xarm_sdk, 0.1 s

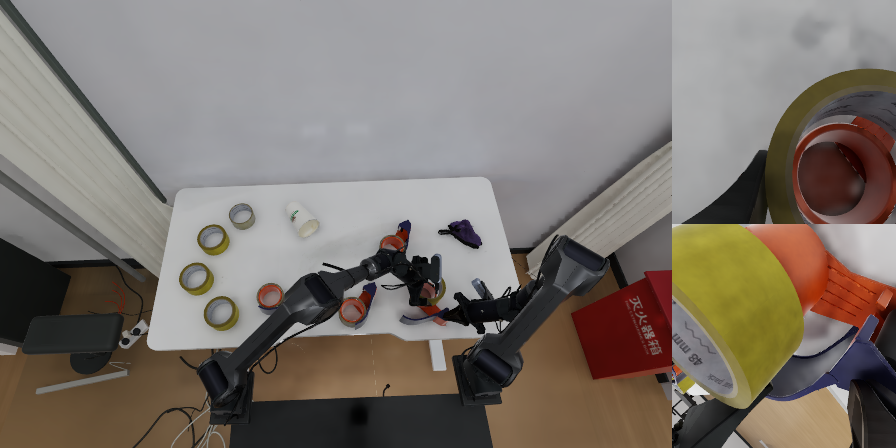R 163 -295 74, 12 67 -73, -61 -53 -59, 0. L 247 -245 90, -13 -59 -80, -98 19 2, 98. Camera -100 35 1180, 47 -1 -88, -6 -100 -2
right.set_servo_cartesian([162.5, -294.8, 74.3, -141.2, 20.2, -33.5])
right.set_gripper_position(0)
left.set_servo_cartesian([247.4, -245.1, 90.0, 178.9, -37.1, -100.4])
left.set_gripper_position(667)

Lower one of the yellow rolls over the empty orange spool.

right.set_servo_cartesian([159.7, -312.8, 59.0, -146.8, 19.1, -35.5])
left.set_servo_cartesian([246.6, -244.3, 84.0, 178.7, -36.8, -100.2])
left.set_gripper_position(597)
